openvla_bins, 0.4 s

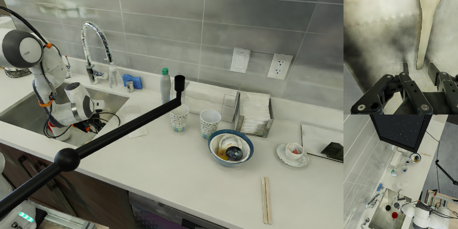R -397 92 1244, 14 64 75, -84 -33 44, 36. Camera 722, -1 -76 -65

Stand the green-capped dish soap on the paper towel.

128 126 126 128 128 128 109
